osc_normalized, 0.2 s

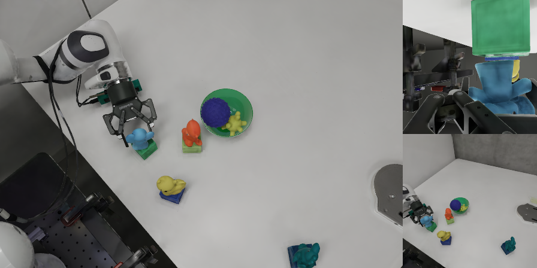R 402 129 90, -36 -88 -31, 92 -39 4, 70. Camera 280 -245 1082, 24 26 -94, 72 -69 0

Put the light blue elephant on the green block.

[0.003, -0.001, -0.022, -0.008, 0.007, 0.004, 0.32]
